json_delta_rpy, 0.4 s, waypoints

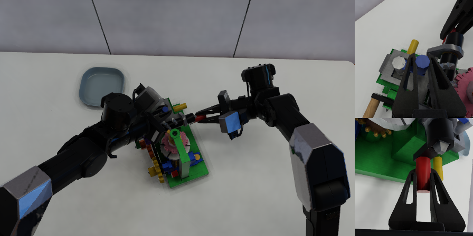R 397 -48 102, -5 91 -41, 75 30 59, 16. L 388 43 157, 60 -63 -50, -72 -69 0, 15. Camera 71 4 894, 38 1 -93, 3 -100 0

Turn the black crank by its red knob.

{"right": {"position": {"x": -3.0, "y": -1.8, "z": -0.2}, "rotation": {"roll": 0.2, "pitch": -0.5, "yaw": 0.0}, "grip": 0.00}, "left": {"position": {"x": -0.1, "y": -0.1, "z": 0.0}, "grip": 0.11}}
